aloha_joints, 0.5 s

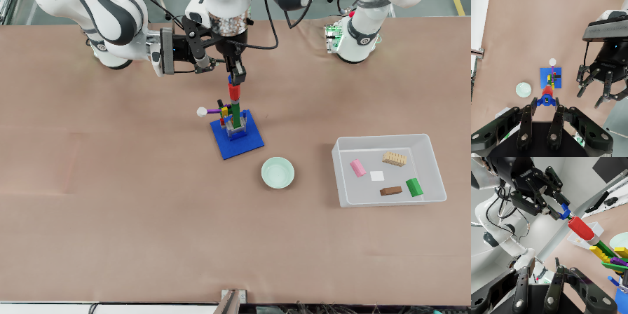R joints 44 -11 4 -151 136 122 -105, 286 -7 348, 9 100 -4, 67 -9 -74, 46. L joints -53 17 0 -79 1 96 19, 407 21 401, 0 0 -100, -94 -34 -1, 41. Camera 871 50 1022, -35 -4 -94, 0 100 -4
[-0.922, 0.295, 0.000, -1.372, 0.009, 1.676, 0.334, 0.48, 0.771, -0.194, 0.071, -2.631, 2.380, 2.133, -1.834, 0.53]

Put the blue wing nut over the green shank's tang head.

[-0.922, 0.293, 0.000, -1.412, 0.008, 1.713, 0.333, 0.01, 0.771, -0.194, 0.071, -2.630, 2.380, 2.133, -1.834, 0.53]
